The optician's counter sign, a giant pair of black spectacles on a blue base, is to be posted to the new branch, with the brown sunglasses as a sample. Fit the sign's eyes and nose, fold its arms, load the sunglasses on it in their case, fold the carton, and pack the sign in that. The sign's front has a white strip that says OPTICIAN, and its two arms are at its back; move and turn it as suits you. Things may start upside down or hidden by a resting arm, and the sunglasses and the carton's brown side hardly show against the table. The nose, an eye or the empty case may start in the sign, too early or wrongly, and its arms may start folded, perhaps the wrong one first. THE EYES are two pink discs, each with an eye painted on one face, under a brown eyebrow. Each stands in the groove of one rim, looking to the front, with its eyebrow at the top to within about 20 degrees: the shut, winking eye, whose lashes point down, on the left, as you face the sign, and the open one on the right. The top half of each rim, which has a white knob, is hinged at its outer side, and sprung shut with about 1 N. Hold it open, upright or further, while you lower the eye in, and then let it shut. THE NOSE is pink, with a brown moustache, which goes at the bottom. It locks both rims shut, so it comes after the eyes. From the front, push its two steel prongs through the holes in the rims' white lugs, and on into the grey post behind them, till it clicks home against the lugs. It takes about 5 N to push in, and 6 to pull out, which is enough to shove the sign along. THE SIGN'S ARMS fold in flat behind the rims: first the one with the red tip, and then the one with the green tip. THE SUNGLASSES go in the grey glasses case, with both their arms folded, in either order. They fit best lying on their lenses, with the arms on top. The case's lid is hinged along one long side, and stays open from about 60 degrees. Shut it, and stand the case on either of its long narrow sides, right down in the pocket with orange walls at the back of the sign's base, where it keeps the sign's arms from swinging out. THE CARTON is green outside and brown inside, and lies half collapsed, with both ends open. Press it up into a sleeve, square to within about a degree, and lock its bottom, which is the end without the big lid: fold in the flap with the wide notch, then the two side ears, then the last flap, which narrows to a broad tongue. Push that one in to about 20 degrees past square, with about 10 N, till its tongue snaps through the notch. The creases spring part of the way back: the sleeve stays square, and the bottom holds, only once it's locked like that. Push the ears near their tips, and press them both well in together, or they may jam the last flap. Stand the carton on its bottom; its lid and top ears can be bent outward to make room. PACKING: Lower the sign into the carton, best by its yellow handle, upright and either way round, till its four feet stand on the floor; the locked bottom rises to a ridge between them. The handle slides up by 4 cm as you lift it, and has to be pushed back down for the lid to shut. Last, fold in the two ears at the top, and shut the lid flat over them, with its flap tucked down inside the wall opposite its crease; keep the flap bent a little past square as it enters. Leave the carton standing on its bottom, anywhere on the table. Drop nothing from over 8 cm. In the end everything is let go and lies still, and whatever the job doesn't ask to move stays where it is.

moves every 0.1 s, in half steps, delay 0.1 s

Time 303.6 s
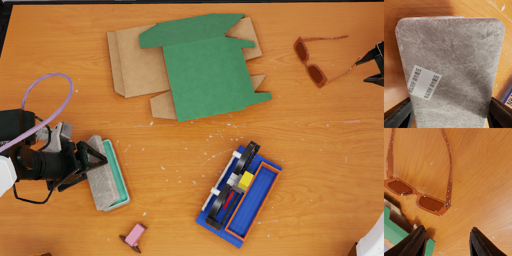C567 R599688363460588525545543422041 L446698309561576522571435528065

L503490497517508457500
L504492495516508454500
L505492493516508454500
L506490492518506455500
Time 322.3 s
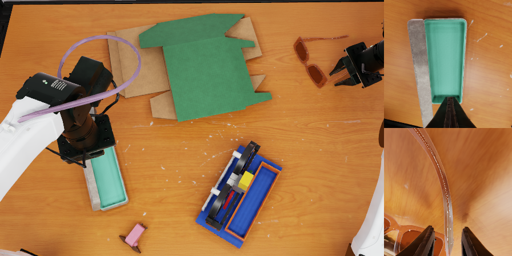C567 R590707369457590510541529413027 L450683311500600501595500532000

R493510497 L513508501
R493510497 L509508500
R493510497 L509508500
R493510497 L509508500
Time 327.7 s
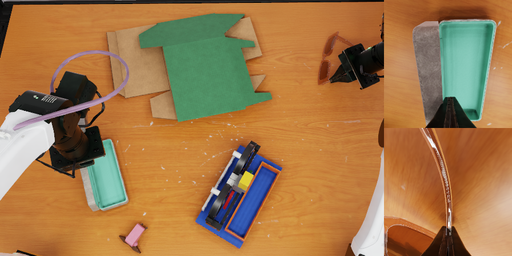C567 R589709369455589510541530414003 L443692309501600500595499531000

R500488496501502498500 L495500496
R501476494502502496500 L491500496
R499456487503500488500 L489500495
R498434479504500482500 L486498496
R493418475507498468500 L491500496
R489404475512496459500 L495500496
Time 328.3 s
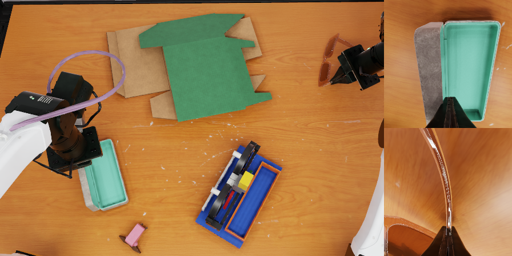C567 R589709368458590508542528414003 L442692309502600500595499532000

R488406477514494449500 L505494498
R492416479514492445500 L511490500
R493430482516492444500 L518472504
R496438481517492442500 L523454508
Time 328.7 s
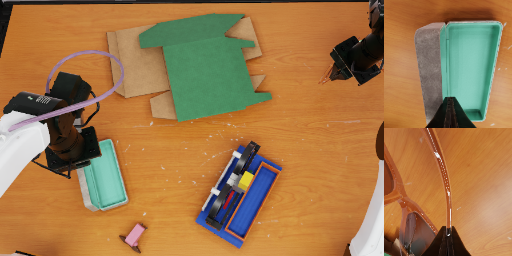C567 R584696364478597509554520418003 L441692309501600500595499532000

R489442480521488444500 L516428509502498496500
R484438486526486446500 L501416503503496493500
R477440492529482449500 L470422489505494483500
R473442497531480455500 L448430479510496472500
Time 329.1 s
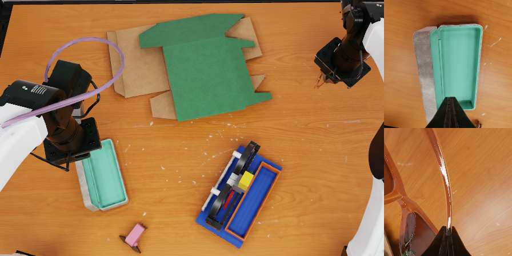C567 R578690359500599512566510426003 L442683311503600503595496531000

R482450501528484462500 L449444477512498473500
R482452501527482464500 L452450479514506469500
R482452501529480465500 L458460477514512464500
R482454501527482468500 L465468480512512464500
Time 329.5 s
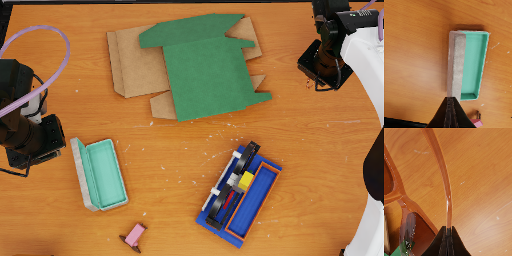C567 R571686357513597521576504435003 L431673308514598512592483536000

R470448500530476467500 L466468483513512466500
R462444501532472466500 L480468487512516468500
R455446498534466467500 L497474492510516474500
R448446499535460470500 L506478501508514482500
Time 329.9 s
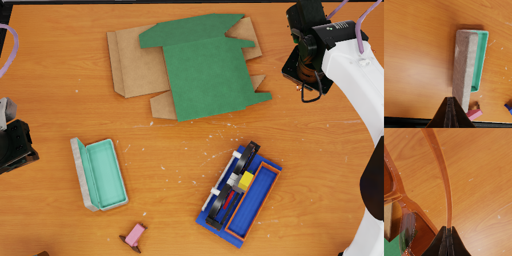C567 R563683355521593530585498447003 L422670305527595516588469536000

R444446504537458477500 L516484507507512488500
R442448507539456482500 L518486513507510490500
R439450508537454486500 L514486513506506492500
R435452508538450488500 L512488512505506493500
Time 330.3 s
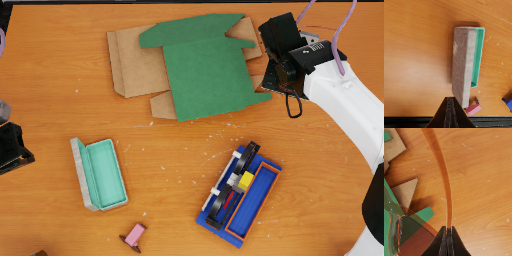C567 R552680352520587544594494468003 L422669304531594517588465533000

R430450510537450490500 L512488512503504493500
R428452510539448491500 L512488512503504493500
R423450510538448493500 L512488512503502493500
R421452506537448496500 L510488511503502493500
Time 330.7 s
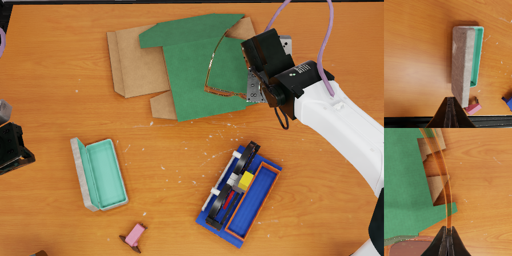C567 R541678350511582556599492493003 L422669304531593517588465532000

R416452507537448501500 L510488513505502493500
R413454503534446506500 L510488513502502495500
R410456500533444510500 L512488512502504495500
R407454498534444513500 L511488514504504495500
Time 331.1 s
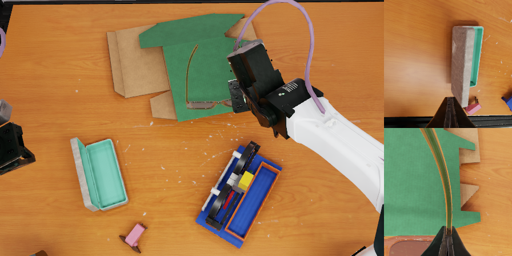C567 R529677349496577564598489519003 L422669304532593517588465532000

R404452495533444515500 L510488513504502495500
R400452493533442515500 L510488513504502495500
R399450490532442516500 L510488513504502495500
R399450490533442519500 L510488513504502495500
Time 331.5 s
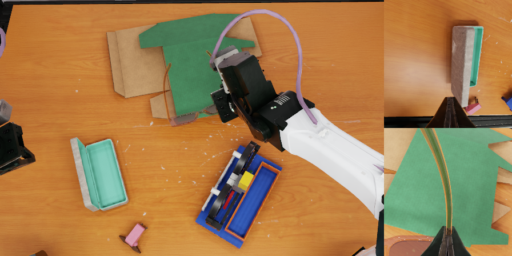C567 R516677346476572565590490543003 L422669304532593517588465532000

R399454486531442518500 L510488513504502495500
R400458484530440520500 L510490513502502495500
R399464481529440519500 L508494508
R398476479524440519500 L505500504
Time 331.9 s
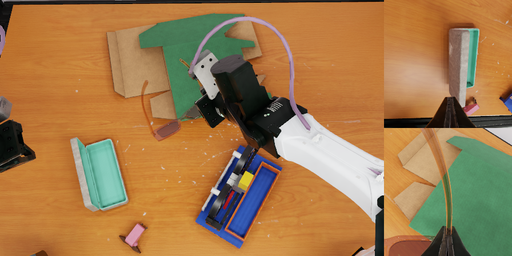C567 R503673344455564562576491565003 L423667305532593519588463530000

R395488475521438518500 L504502502
R395488471520438520500 L504502502
R394478473521438522500 L502504501
R391462474524438526500
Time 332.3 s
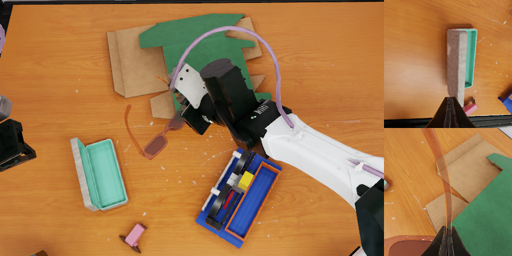C567 R492677340439562550558492581003 L423667305533593519588463530000

R388450477524438530500
R389448475524436530500
R390454471522436529500
R394458468520436529500
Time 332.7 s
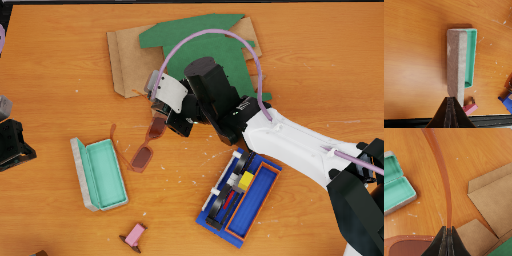C567 R478678336424556533535493593003 L423667305533592519588463530000

R395462465516436527500
R397464461515436524500
R406468461512438523500
R420476458509442519500
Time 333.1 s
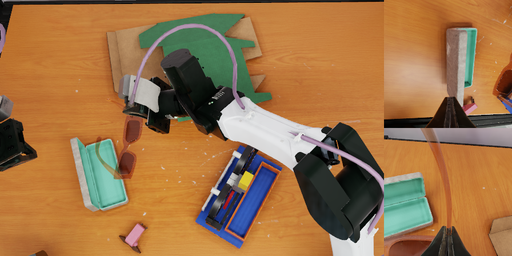C567 R463677333413548512508491599003 L423668305534592518587462530000

R438482462506450516500
R452486466503458512500
R462486468504464511500
R467484470502468510500
